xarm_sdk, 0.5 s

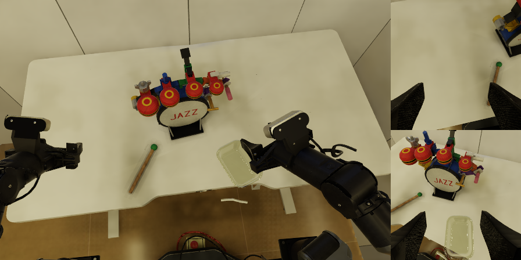R 237 -169 298, 69 40 -60, 48 -88 -5, 69. L 260 277 263, 61 -8 -79, -14 -99 -1, 80. Camera -7 -15 868, 43 -3 -90, -7 -100 -1
right.set_servo_cartesian([236.7, -169.3, 298.0, -175.6, -52.9, 24.9])
right.set_gripper_position(589)
left.set_servo_cartesian([260.5, 277.1, 262.9, -179.3, -37.8, -8.5])
left.set_gripper_position(680)

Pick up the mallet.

right.set_servo_cartesian([238.5, -168.8, 298.6, -175.8, -53.2, 25.1])
right.set_gripper_position(592)
left.set_servo_cartesian([260.2, 277.0, 262.8, -179.4, -37.7, -8.5])
left.set_gripper_position(685)
